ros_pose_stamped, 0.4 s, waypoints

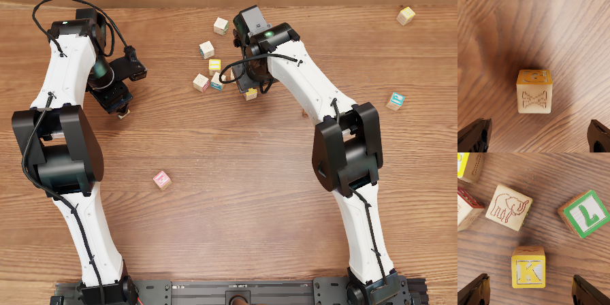R 494 -33 67, 26 9 -96, 32 -95 0, 56. L 441 296 69, -2 0 -100, -75 -66 1, 64. Camera 16 33 895, 33 -1 -94, -1 -100 1
right_pose: {position: {x: 0.4941, y: -0.0333, z: 0.0666}, orientation: {x: -0.978, y: -0.159, z: -0.137, w: 0.024}}
right_gripper: {position: 0.0561}
left_pose: {position: {x: 0.4406, y: 0.2956, z: 0.0687}, orientation: {x: 0.911, y: -0.412, z: -0.007, w: 0.004}}
left_gripper: {position: 0.0639}

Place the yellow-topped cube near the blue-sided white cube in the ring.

right_pose: {position: {x: 0.4922, y: -0.0325, z: 0.0219}, orientation: {x: -0.978, y: -0.169, z: -0.120, w: 0.017}}
right_gripper: {position: 0.0556}
left_pose: {position: {x: 0.4406, y: 0.2956, z: 0.0687}, orientation: {x: 0.911, y: -0.411, z: -0.006, w: 0.004}}
